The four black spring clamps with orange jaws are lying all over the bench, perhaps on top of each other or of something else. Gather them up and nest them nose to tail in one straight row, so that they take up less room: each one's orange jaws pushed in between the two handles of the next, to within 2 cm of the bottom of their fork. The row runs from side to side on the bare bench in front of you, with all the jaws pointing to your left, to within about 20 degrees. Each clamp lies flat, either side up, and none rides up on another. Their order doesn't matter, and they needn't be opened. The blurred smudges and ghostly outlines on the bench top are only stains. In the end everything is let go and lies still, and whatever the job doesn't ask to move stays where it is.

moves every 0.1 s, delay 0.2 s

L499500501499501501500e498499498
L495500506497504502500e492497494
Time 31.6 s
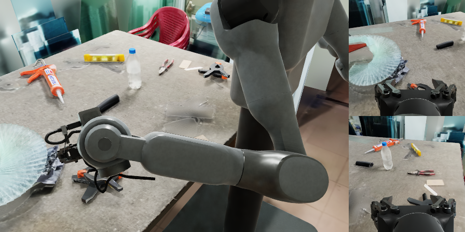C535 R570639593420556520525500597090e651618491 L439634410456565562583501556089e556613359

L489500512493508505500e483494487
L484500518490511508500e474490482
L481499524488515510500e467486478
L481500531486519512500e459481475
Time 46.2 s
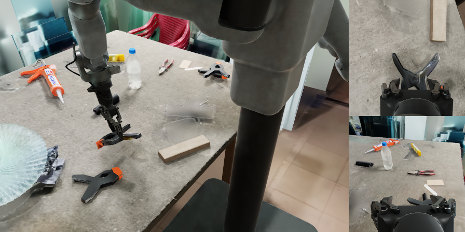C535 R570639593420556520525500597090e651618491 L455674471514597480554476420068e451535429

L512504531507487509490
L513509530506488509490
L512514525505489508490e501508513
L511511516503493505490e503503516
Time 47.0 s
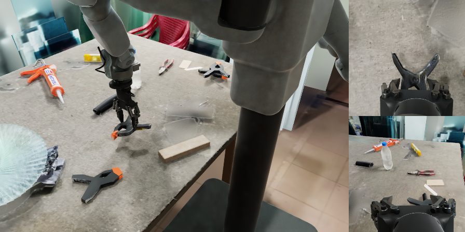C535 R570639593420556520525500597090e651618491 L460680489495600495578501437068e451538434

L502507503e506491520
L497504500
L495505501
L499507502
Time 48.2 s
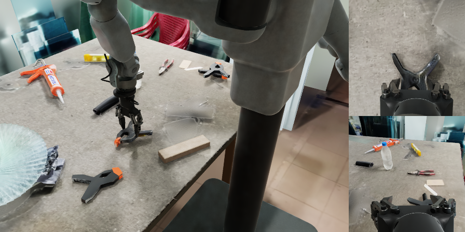C535 R570639593420556520525500597090e651618491 L461687490494600496580502439068e454539443

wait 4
L500500500501500500520
L500500500501500500520
L501500499500500500516
L501500500500500500505
hold
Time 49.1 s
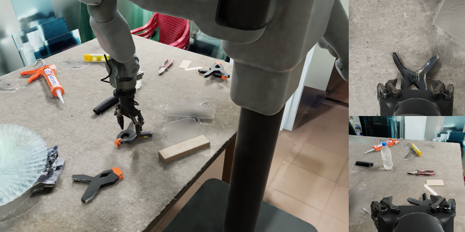C535 R570639593420556520525500597090e651618491 L461687490493600496580503440086e453539442

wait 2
L500484500
L500468499
L493457487499503501500
L490456473498506502500e508451486
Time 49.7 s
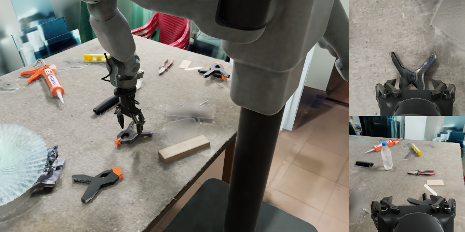C535 R570639593420556520525500597090e651618491 L461682489494600496580503440087e454534440

L487461459497506503500e510450483
L486464454497507503500
L486467450497507502500
L486468450497506502500
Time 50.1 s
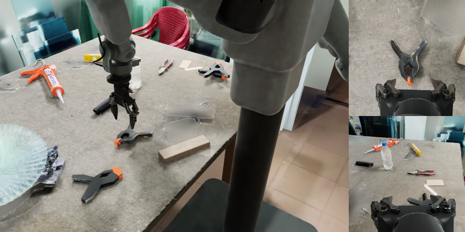C535 R570639593420556520525500597090e651618491 L456666476490599494573503432087e457517433

L488484456497505502500
L489500462498504502500e504489489
L490507464498504501500e501496492
L493504476
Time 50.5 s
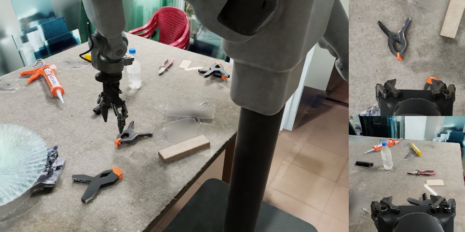C535 R570639593420556520525500597090e651618491 L451660458486599492568503426087e459508424

L493508479499502501500
L491514476500504502500
L491520467498503502500
L496515477
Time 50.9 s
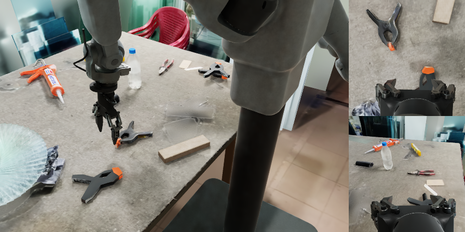C535 R570639593420556520525500597090e651618491 L447664448483598491564504423087e458508422

L495515479499503501500
L492517478499504502500
L494518473498502501500
L494514480499502501500
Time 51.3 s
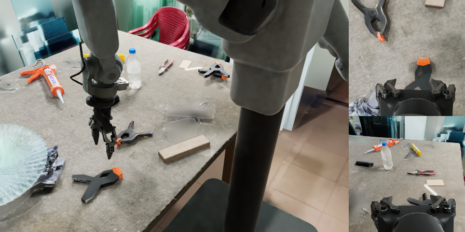C535 R570639593420556520525500597090e651618491 L445671438481598490560503420087e456512420

L495508488
L498509492499502500500
L497511495
L498511494499502501500
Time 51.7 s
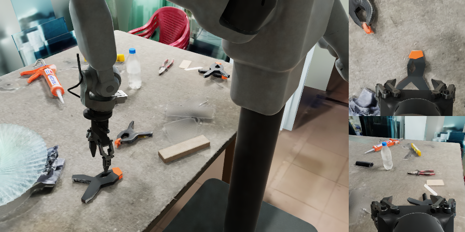C535 R570639593420556520525500597090e651618491 L444675433480597489558503419087e455516419

L498509496
L499508496
L497506497499501501500
L497505497
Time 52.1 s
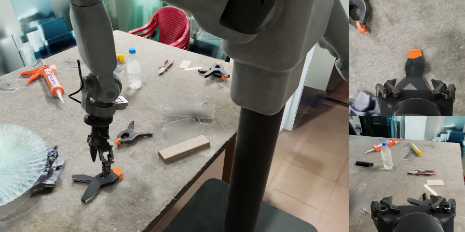C535 R570639593420556520525500597090e651618491 L444679431479597489556503417087e453520421

L498505498500502501500
L498505498
L498505496
L498503497
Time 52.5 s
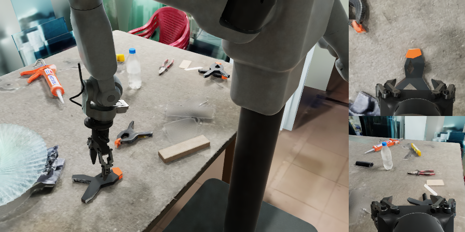C535 R570639593420556520525500597090e651618491 L443681431478597489554503416087e453521421

L498501498
hold
hold
L497508499500502500483
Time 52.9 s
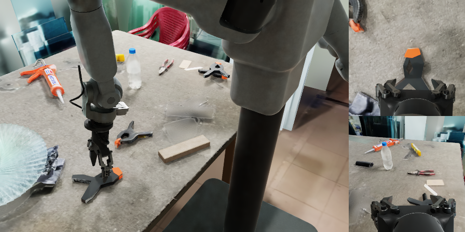C535 R570639593420556520525500597090e651618491 L443682430478597489554503416087e452523422

L495517499500504500483
L497518498499502500488
L498516500
L499513502
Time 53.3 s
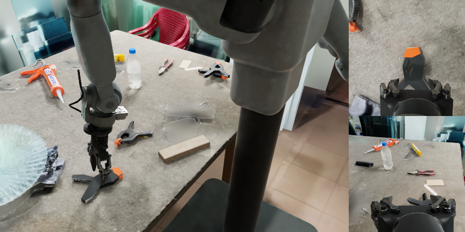C535 R570639593420556520525500597090e651618491 L442687429478597489552503415071e452526423

L499511501
L499505501500500500463
L499501501500500500462
L499500501500500500473
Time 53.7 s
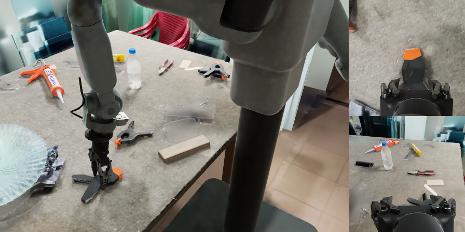C535 R570639593420556520525500597090e651618491 L442691429478597489552503415061e451530424

L499500501500500500485
L499500501500500500485
L500500501500500500485
L500493500
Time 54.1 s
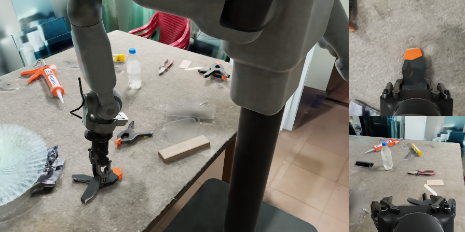C535 R570639593420556520525500597090e651618491 L442691430478597489552503415049e451530424

L500486500
L499473500
L499464500
L499475500
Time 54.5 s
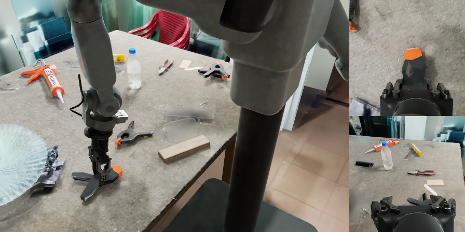C535 R570639593420556520525500597090e651618491 L442686430478597489552502415049e452526423

L500491500
hold
hold
hold
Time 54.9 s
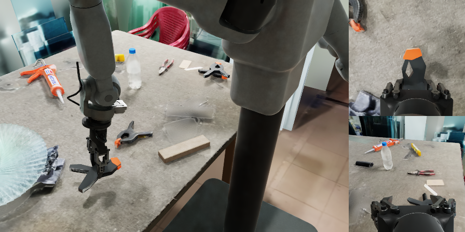C535 R570639593420556520525500597090e651618491 L442680430478597489552502415049e454520423

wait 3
L504500510500508500490
L508499519500516500490
L512500525501520500490
L514501523500519499490
L515501522500519499490
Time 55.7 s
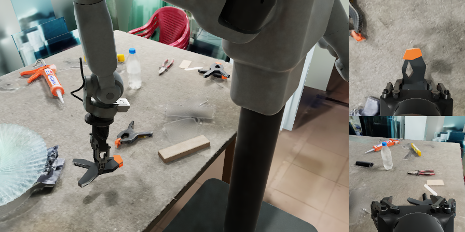C535 R570639593420556520525500597090e651618491 L444679436475597494535504406049e455519427

L513500523500519500490
L514501522500519499490
L513501523500520499490e503501513
L513501523500519500490e502502509
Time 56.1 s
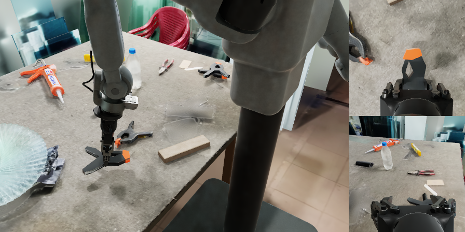C535 R570639593420556520525500597090e651618491 L448678444475597501508503400049e457518436

L513500523500518500490
L514500523500519499490
L513501523500520499490e502502507
L512501523500519500490e499503501
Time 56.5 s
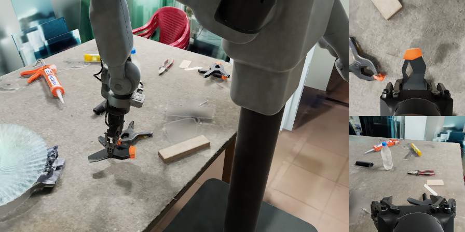C535 R570639593420556520525500597090e651618491 L453678453476597508480503402049e458518441

L513501523500518500490
L514500524500519499490
L514500523500519499490e500503502
L512500523500519500490e496504494
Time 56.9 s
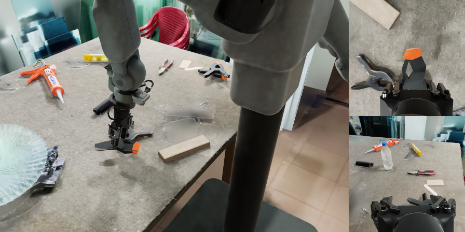C535 R570639593420556520525500597090e651618491 L457678461479597514454503411049e460518444

L512501524500518499490
L513501525500519499490
L511500525501519500490e498504500
L512500524500519500490e494506492
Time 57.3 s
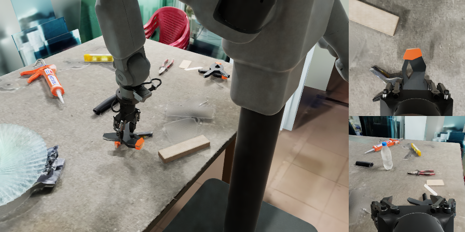C535 R570639593420556520525500597090e651618491 L461677470484597519431503428049e460518446

L512501524500518499490
L512500526501519499490
L511500525501519500490e498506499
L511500524500519500490e494508493
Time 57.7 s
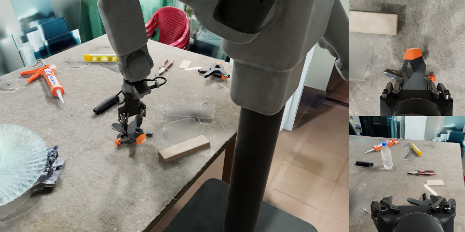C535 R570639593420556520525500597090e651618491 L465677479490597523414503450049e460519447

L512500525501518499490
L512500526501518499490
L511501524500519500490e497508501
L511501524500519500490e494511495
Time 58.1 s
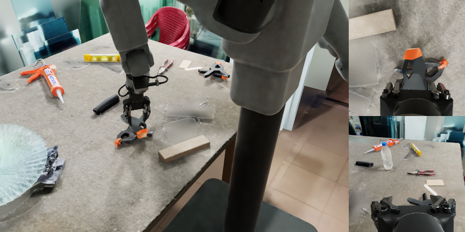C535 R570639593420556520525500597090e651618491 L468676488497597525403503475049e460521448

L511501525501518499490
L512501526501519499490
L511502525500519500490e498511503
L512503524500518500490e494516498
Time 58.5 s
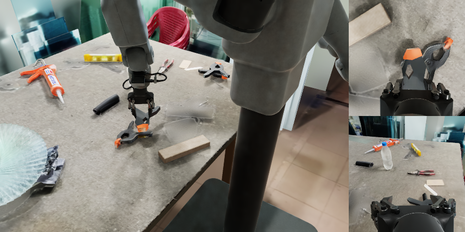C535 R570639593420556520525500597090e651618491 L471676497504597525400503504049e460523450

L513503526501517499490
L512504525500519499490
L511506524500519500490e500516508
L507513519500518500490e495524502
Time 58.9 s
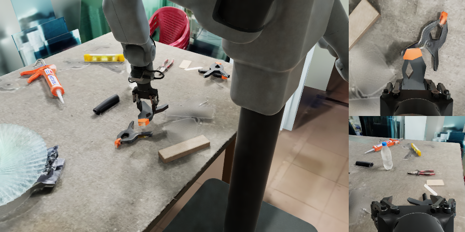C535 R570639593420556520525500597090e651618491 L475677506511597522405503531049e460528452

L507519515501518499490
L502523506500512499490
L499523499500505499490e492528494
L498520496500502500490e488528485
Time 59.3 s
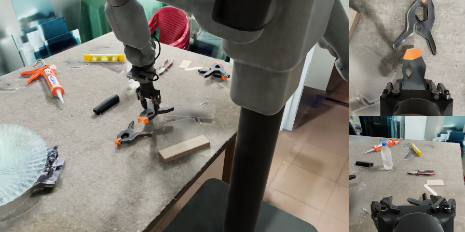C535 R570639593420556520525500597090e651618491 L477683513515597520415503553049e460535455

L499514496
L499509497
L496507494e492513486
L498507494e491515483
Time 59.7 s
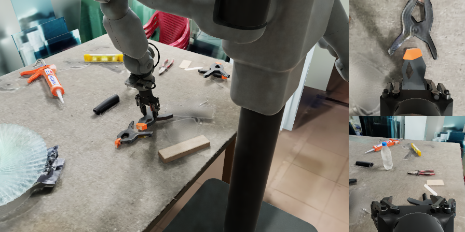C535 R570639593420556520525500597090e651618491 L475689511515597520416502555049e457542452

L502504498
L503501499
L500501497
L499501496e495508488
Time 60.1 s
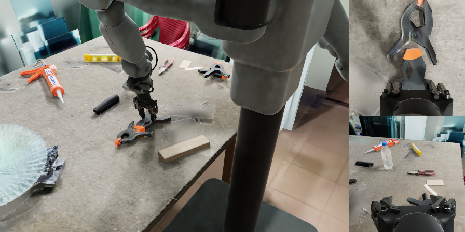C535 R570639593420556520525500597090e651618491 L473690509515597520416502555049e455545447

L499501496e494509486
L501502496
L503502497
L503501498
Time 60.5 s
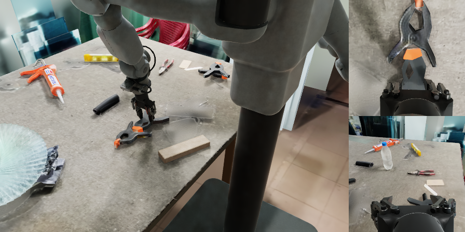C535 R570639593420556520525500597090e651618491 L472690507515597520416502555049e454546444

L503501499
L503501500
L503501500
L503501500
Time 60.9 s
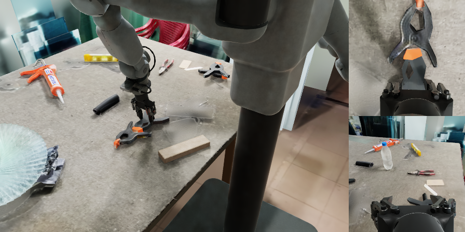C535 R570639593420556520525500597090e651618491 L472690507515597519416502555049e453547444

L502501500
L502501500
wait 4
L500500500500500500520
L500500500500500500520
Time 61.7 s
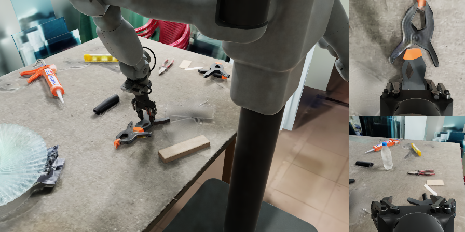C535 R570639593420556520525500597090e651618491 L473690507516597519416503555049e453547444

L500500500500500500516
L500500500500500500505
hold
hold
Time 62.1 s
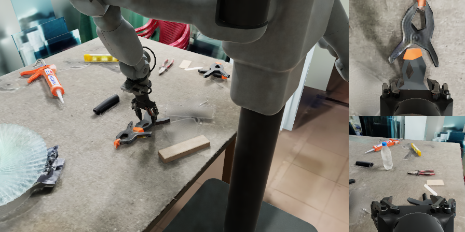C535 R570639593420556520525500597090e651618491 L473690507516597519416503555067e453547444

hold
L500488500500500500522
L500477500500500500522
L492464494500500500516
L486460487
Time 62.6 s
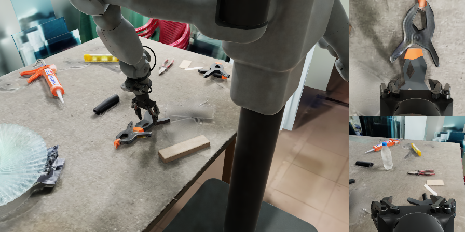C535 R570639593420556520525500597090e651618491 L473687507516597519416503555085e453543441

L476462477
L473465470
L469468466
L469469466
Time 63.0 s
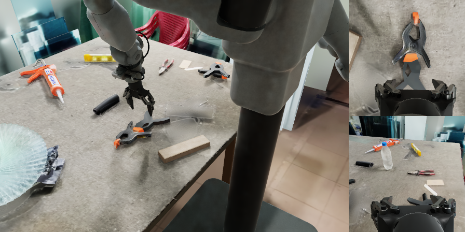C535 R570639593420556520525500597090e651618491 L465672499516597519416503555089e452531432

L468470466
L468470466
L471473469
L474475472
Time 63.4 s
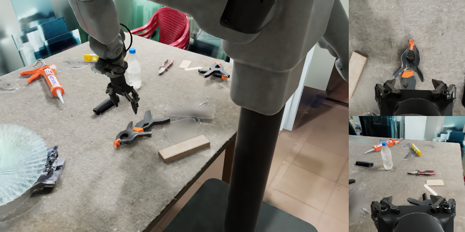C535 R570639593420556520525500597090e651618491 L453660485517597519417503555089e453521418

L485485484e506485489
L494494495e503492499
hold
hold
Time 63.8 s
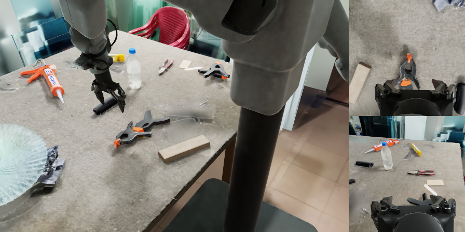C535 R570639593420556520525500597090e651618491 L446654478516597519416503555089e455515410

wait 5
R499500501500499499500e501499502
R497500503502497498500e505497508
R494500506504494496500e511493517
R492501509506491493500e516488527
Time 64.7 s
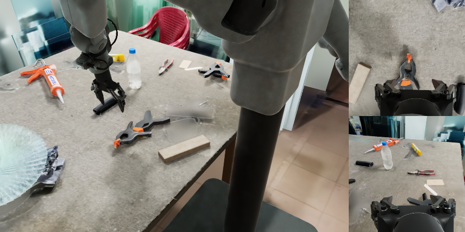C535 R570639593420557519523499597090e652617494 L446654478516597519416503555089e455514410

R489501511508488490500e520483536
R486502512509486488500e522478544
R483503512510483486500e522472552
R482505512511481485500e521465558
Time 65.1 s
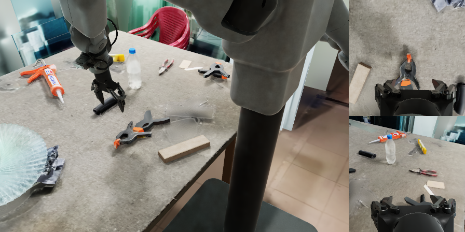C535 R566639597425564514508487599090e658611506 L446654478516597519416503555089e455514410

R481507511512479484500e518459562
R482510509512478482500e512453565
R483513507513476481500e506448567
R484515506513475480500e498443567
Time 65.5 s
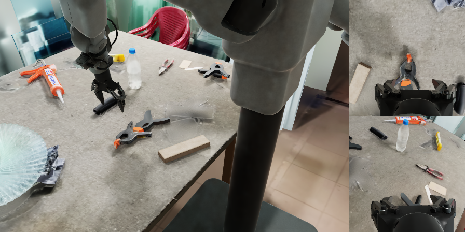C535 R558641601437577506477474594090e664597528 L446654478516597519416503555089e455514410

R487517505512475480500e490440566
R489517504512474480500e481438563
R493519504511474480500e473439559
R496519504511475480500e466440553
